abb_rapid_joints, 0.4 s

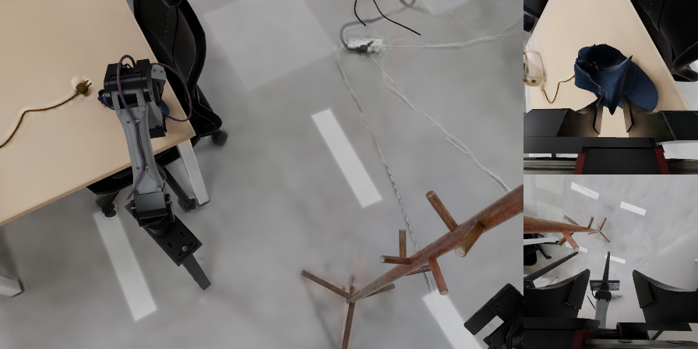R joints -12 85 110 -86 -5 -10, 275 -356 533, 49 0 -87, 0 -100 0, 87. L joints 55 142 46 62 -15 25, 205 706 100, 25 81 -53, 70 -53 -48, 37. Camera -48 -97 1416, 25 26 -93, 72 -70 0
T_ROB_R: MoveAbsJ [-11.7,84.6,109.8,-86.4,-5.5,-9.9], vmax, fine, tool0;
T_ROB_R: g_MoveTo 87.0;
T_ROB_L: MoveAbsJ [55.4,141.9,46.4,62.4,-14.6,24.9], vmax, fine, tool0;
T_ROB_L: g_MoveTo 37.4;

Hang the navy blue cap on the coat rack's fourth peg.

T_ROB_L: MoveAbsJ [46.8,115.1,33.2,49.8,-17.1,28.2], vmax, fine, tool0;
T_ROB_L: g_MoveTo 0.0;
